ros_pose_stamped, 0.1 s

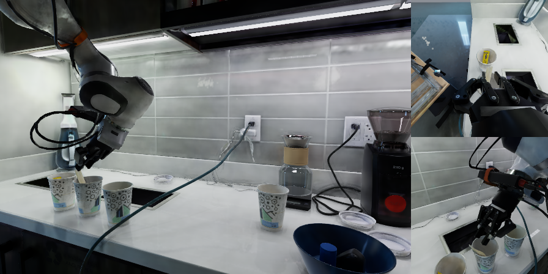R 306 420 160, -42 57 -71, 81 59 -1, 29. Camera 254 -402 327, 52 85 -10, 85 -53 0
pose: {position: {x: 0.3064, y: 0.4199, z: 0.1600}, orientation: {x: -0.419, y: -0.823, z: -0.169, w: 0.343}}
gripper: {position: 0.0288}

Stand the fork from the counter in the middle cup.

pose: {position: {x: 0.3098, y: 0.4205, z: 0.1619}, orientation: {x: -0.419, y: -0.823, z: -0.170, w: 0.343}}
gripper: {position: 0.0284}
